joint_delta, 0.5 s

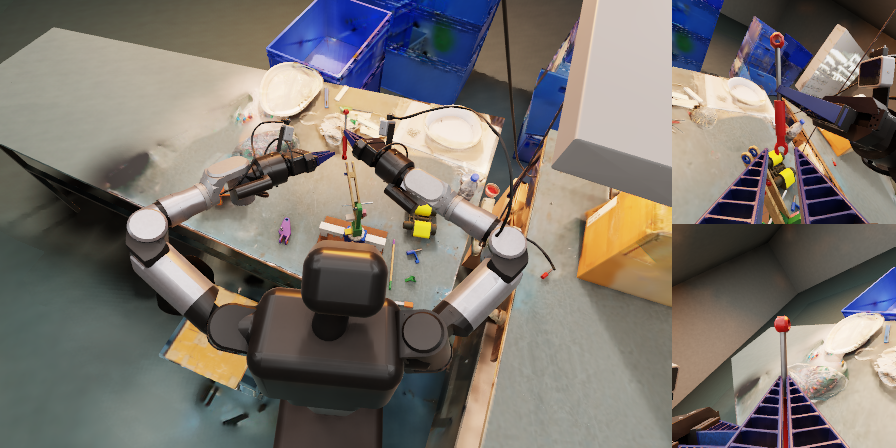R joints 84 -152 -102 -98 13 7 56, 592 -4 415, 72 70 -1, 59 -62 -52, 6. L joints -106 82 -94 -104 33 -11 -18, 532 43 388, 59 -79 -14, -60 -56 57, 27. Camera -172 -22 1221, 49 3 -87, 8 -100 1

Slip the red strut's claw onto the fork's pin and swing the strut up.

R500499500500500500500494 L487436493553497511485501
